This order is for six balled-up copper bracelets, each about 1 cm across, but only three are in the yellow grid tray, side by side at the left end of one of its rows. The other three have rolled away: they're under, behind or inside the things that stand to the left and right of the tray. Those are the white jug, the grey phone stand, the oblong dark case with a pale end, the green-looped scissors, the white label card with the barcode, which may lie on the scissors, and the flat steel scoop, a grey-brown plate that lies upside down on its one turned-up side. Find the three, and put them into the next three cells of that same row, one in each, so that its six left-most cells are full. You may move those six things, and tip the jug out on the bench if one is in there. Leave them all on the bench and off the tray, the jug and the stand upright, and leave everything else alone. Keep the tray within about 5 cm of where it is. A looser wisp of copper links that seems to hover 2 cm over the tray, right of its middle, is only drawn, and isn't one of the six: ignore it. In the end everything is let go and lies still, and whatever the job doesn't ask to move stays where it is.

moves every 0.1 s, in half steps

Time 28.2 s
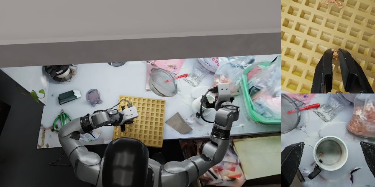C568 R581712336494572569600500509082e567691270 L493742314557581511523498403010e430700290

L500514500
L500510500
L500506500
L500504502
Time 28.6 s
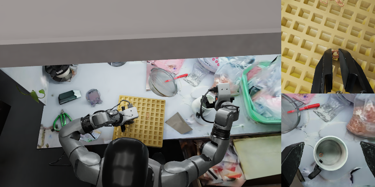C568 R581712336494572569600500509082e567691270 L493743314557581511523498403010e430700290

hold
hold
hold
hold
hold
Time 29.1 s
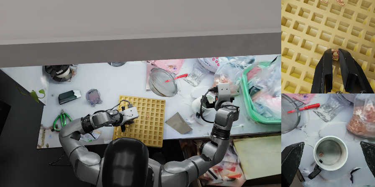C568 R581712336494572569600500509082e567691270 L493743314557582512523498403010e431700290

hold
hold
hold
R506508501500500498460 L500500500500500500514
R512514503500502496460 L500500500500500500514
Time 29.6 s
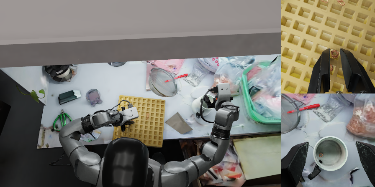C568 R581712336494572570600500510059e567691270 L493743314556582512523498403019e431700290

R523528505501502494467 L498490500500500500511
R531540506501504490486 L498482500
R537546508501506490495 L484470502500500500514
R537542508501506488500 L470464504500500500513
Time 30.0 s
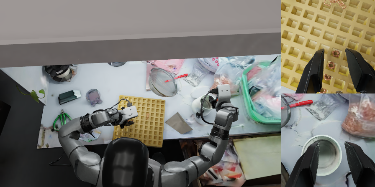C568 R585719337498571570600495508036e566693270 L491740315556582513523500403034e429698290

R531534504501504490500 L447460508500500500516
R525526503499502492500 L437458509498502500510
R514516502 L423462513500502498507
R508510499 L417470514
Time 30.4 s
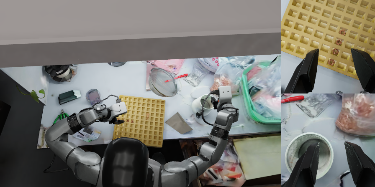C568 R589722338502571570599492506036e566694270 L478734317555583512524498403048e421690285

R500504500 L423478517
L436482518
L457486515
L467490512
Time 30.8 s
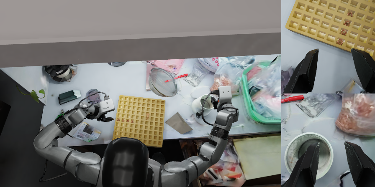C568 R589722338502571570599492506036e566695270 L468732319556582512523498403049e416684279

L483494508
L489496505
L494498503
L494498503
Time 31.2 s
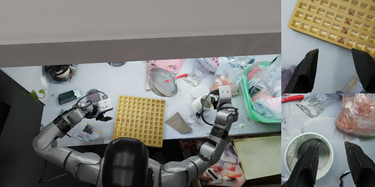C568 R589723338502572570599491506036e566695270 L467731320557581512523499403049e416684278

L494498503
L494498503
L494498503
L494498503
L494500501
L496500500
hold
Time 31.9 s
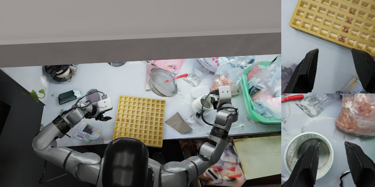C568 R589723338502572570599491506036e566695270 L466731320556582513523499403049e416683278

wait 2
R502508502
R502516502
R502532504
R504544502
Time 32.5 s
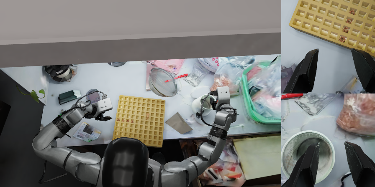C568 R589727338502572569599491507036e565696271 L466731320556582513523499403049e416683278

R504544502
R506540501
R504528502
R504520502
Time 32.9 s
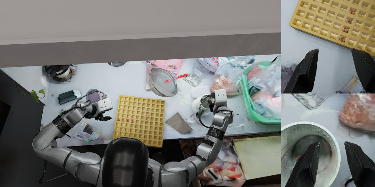C568 R589734338502572569599491507036e563699271 L466731320556582513523499403049e416683278

R504508502
R504504500
R502500500502502500464
R502500500502502500464
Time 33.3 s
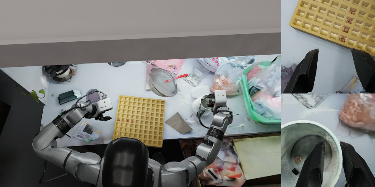C568 R589734338502572570599491507018e563699271 L466731320556582513523499403049e416683278

R502500500500502500478
R502500500500500502486
R502500500500500502486
R502500500500500500486
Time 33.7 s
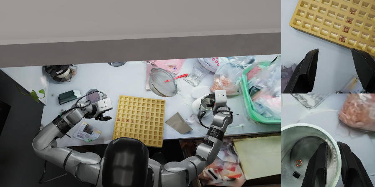C568 R589734338502571570599491506014e563699270 L466731320556582513523499403049e416683278

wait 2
R502492500
R502482500
R504466498497498490490
R506452499494494483490
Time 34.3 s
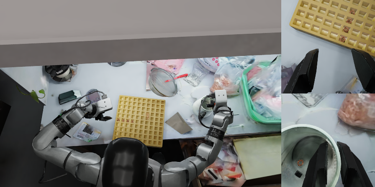C568 R590733337504574568599489506013e564698270 L466731320556582513523499403049e416683278

R508444503490488469490
R509442505489482459490
R510452503486478449490
R512460503485478445490
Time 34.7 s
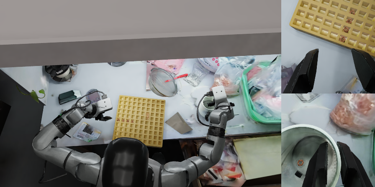C568 R592726336516577561592467519013e566695270 L466731320556582513523499403049e416683278

R513466505487478441490
R513468505489478441490
R513472505491478439490
R515478504492480436490
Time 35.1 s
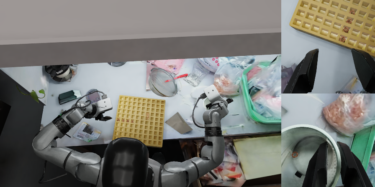C568 R593724336533575558573441535013e567693269 L466731320556582513523499403049e416683278

R513482505494480436490
R513484507496480436490
R513486507500480436490
R513488507502480433490
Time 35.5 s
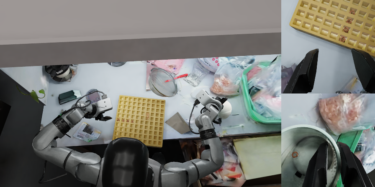C568 R594725336549564559543423547013e567695266 L466731320556582513523499403049e416683278

R509490505504480433490
R505490507506478435490
R501490506508478435490
R501488506510478434490
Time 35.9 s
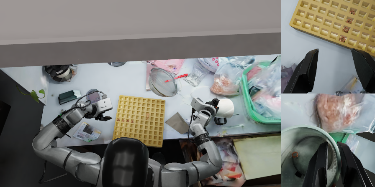C568 R592728336559544567507414551013e566699264 L466731320556582513523499403049e416683278

R497482506512480434490
R500478502515482436490
R498474500515486442490
R496474500514488448490
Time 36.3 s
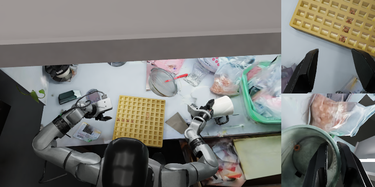C568 R590729336561522577473415546013e564704262 L466731320556582513523499403049e416683278

R496472500513492456490
R498472498512494462490
R498472498512496468490
R498474498513496470490
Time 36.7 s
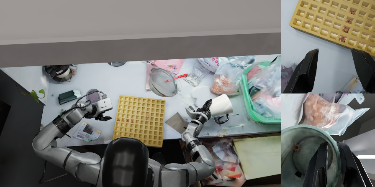C568 R587728336559509580457419540013e562706262 L466731320556582513523499403049e416683278

R498476498511498471490
R500476498511500471490
R498476498511500471490
R498474498511500471490
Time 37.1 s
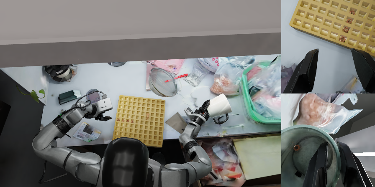C568 R585728335558499582447424537013e560709263 L466731320556582513523499403049e416683278

R498472498511500473490
R500478498509502475490
R500482498508502481490
R502486498504502485490
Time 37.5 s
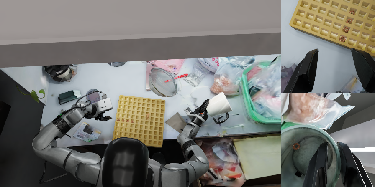C568 R584725335557490581439428534013e558710264 L466731320556582513523499403049e416683278

R504490498503500490490
R504492500503500492490
R506494499501502494490
R508494497
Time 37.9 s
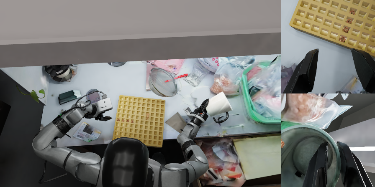C568 R583725335556488582437429533013e557711264 L466731320556582513523499403049e416683278

R508496497
R506496497
R506496497
R506496497
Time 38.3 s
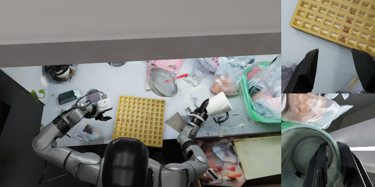C568 R584725335557488582437429533013e557711264 L466731320556582513523499403049e416683278

R506496497
R506496497
R508496497
R506496497
R504496498
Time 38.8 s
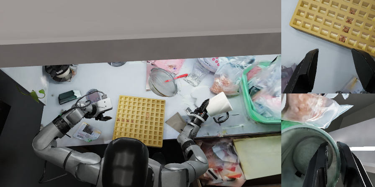C568 R584725335557487581437430533013e557710264 L466731320556582513523499403049e416683278

R504496500
R504496500
R504496498
R504496500
R504496500
R504496498
R504496500
R504496500
R508496499500502504490
R510496501499502508490
R520498502497506523490
R527496503496508535490
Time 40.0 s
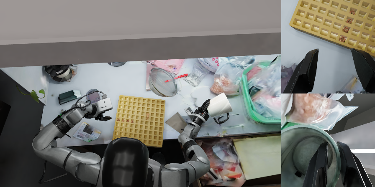C568 R586726335559495580444426537013e559709263 L466731320556582513523499403049e416683278

R531494506495510547490
R531492510494512555490
R526490513495518559490
R518486518499520559490
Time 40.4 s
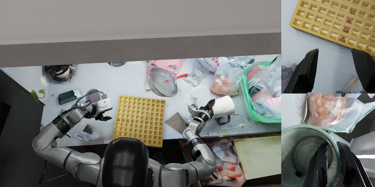C568 R591728336564521574474416547013e563704263 L466731320556582513523499403049e416683278

R511478521503522558490
R509476521503524556490
R503470522505526556490
R499466522507526556490
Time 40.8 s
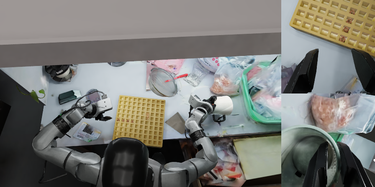C568 R591726339563544564511414549013e564700269 L466731320556582513523499403049e416683278

R496458521509526555490
R494450519508524553490
R492430519510522549490
R492412517512522547490
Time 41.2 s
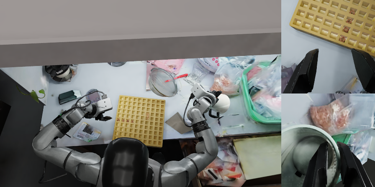C568 R589718342555562556544421543013e563693276 L466731320556582513523499403049e416683278

R494398515513522543490
R491398513513520543490
R489418513513520545490
R486440514514522547490
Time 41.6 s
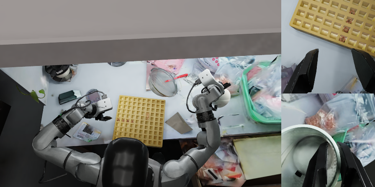C568 R587702345546571554568433530013e561683282 L466731320556582513523499403049e416683278

R484484514516522548490
R480514516518520548490
R480548516522520546490
R480564520523520542490
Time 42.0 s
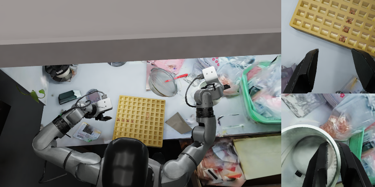C568 R584709346532578554587453515013e558685285 L466731320556582513523499403049e416683278

R477570523525520539490
R475558529529522537490
R475540529528520533490
R477526531526520529490
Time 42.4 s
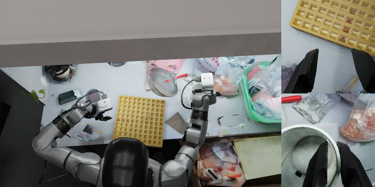C568 R579724349523578558596474497013e553694286 L466731320556582513523499403049e416683278

R485520528522514520490
R487522524518508512490
R492520519515502504490
R494518519512498501490
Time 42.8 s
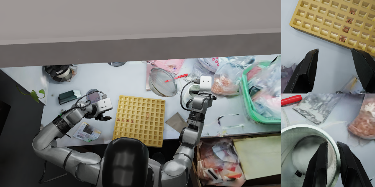C568 R578732350522577560598481489013e550698286 L466731320556582513523499403049e416683278

R494510521510496499490
R492512517508496499490
R491514509
R489516505
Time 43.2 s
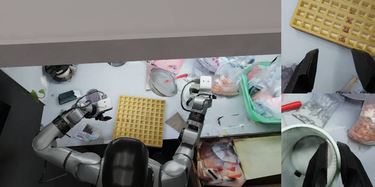C568 R578732352522573565597481488013e549699286 L466731320556582513523499403049e416683278

R488516501
R488514501
R488514499
R488514499
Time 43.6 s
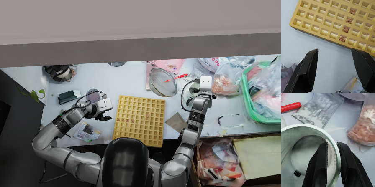C568 R579732352522573565597481488013e549699286 L466731320556582513523499403049e416683278

R488514499
R488514499
R488514499
R488514499
R486514500
R488514499
R488514499
R486514500
R486514500
R488514499
R490512499498496504490
R494512501501496508490
R496512504503496512490
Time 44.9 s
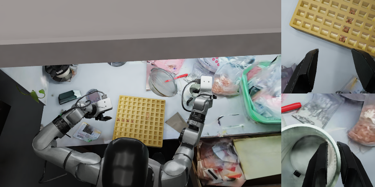C568 R579733352520572566598483488013e550699286 L466731320556582513523499403049e416683278

R498510504503498512490
R499506506505498511490
R497504506505498507490
R497502508505496507490
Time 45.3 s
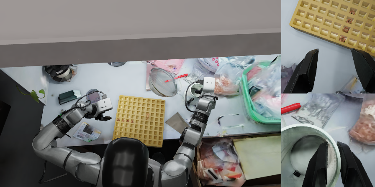C568 R580734352516573567599489488013e551698285 L466731320556582513523499403049e416683278

R495498509504496504521
R493498507502496502521
R493494507504498500516
R491490509
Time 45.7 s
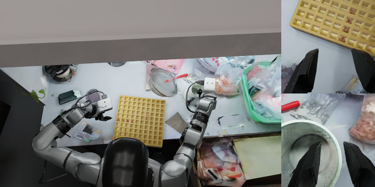C568 R581735352516573566599490487032e551697285 L466731320556582513523499403049e416683278

R491480511506496499500
R491472509
R491454507504494500500
R493434505504494500500
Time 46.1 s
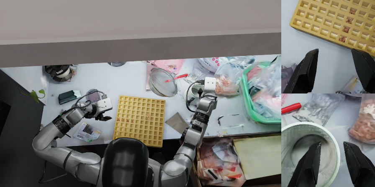C568 R581732351515573566599491487032e552697285 L466731320556582513523499403049e416683278

R490428485502488500500
R486430467500482500500
R481452444496472500500
R473474429492464503500
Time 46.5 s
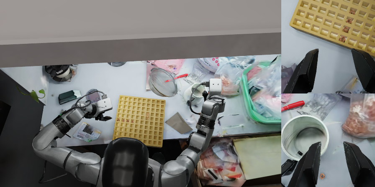C568 R582724342510576564599491496032e558697279 L466731320556582513523499403049e416683278

R467508429493456505500
R464528438493452507500
R469554455493454509500
R476568469495456509500
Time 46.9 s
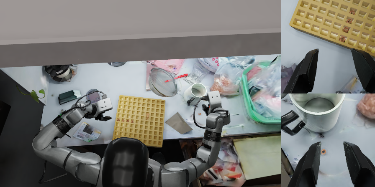C568 R579732330493581558598494519032e564701268 L466731320556582513523499403049e416683278

R479570478495460509500
R484568482495466507500
R487548489496474504500
R489534493498480504500
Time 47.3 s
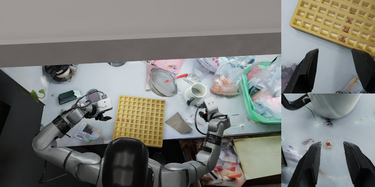C568 R578743326482583552593498536032e564703264 L466731320556582513523499403049e416683278

R490516497500488504500
R490506499502494504500
R490498503502496504500
R491496505
